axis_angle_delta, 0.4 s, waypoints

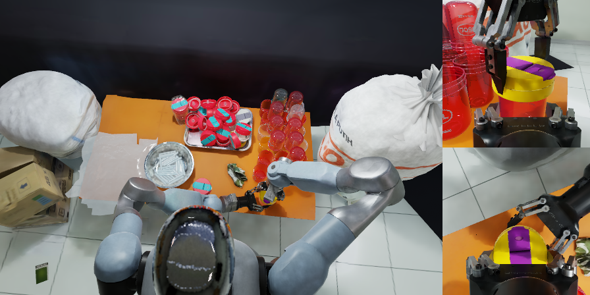R 350 -250 96, 0 0 -100, 42 91 -1, 82. L 353 -259 46, 26 -90 -34, -96 -28 0, 71. Camera 2 -43 1387, 41 2 -91, 5 -100 0

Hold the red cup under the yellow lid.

right position: 0.1 0.1 -0.1; rotation: 0.01 -0.02 -1.00 31.5; gripper: 8.0
left rotation: 0.29 0.57 0.77 0.1; gripper: 3.0
